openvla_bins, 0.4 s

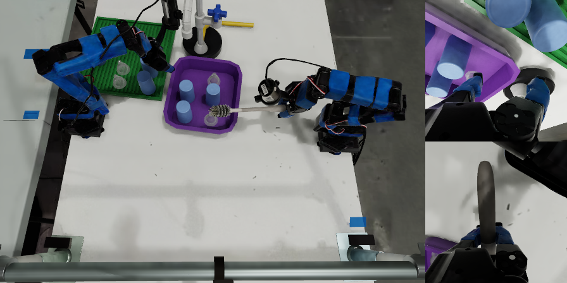R 180 -73 668, -26 24 94, 15 97 -21, 11. L -118 -205 674, 37 12 92, -47 -83 29, 52. Camera 672, 2 -33 -94

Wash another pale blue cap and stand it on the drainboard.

128 128 128 128 128 128 0 186 160 124 127 143 170 120
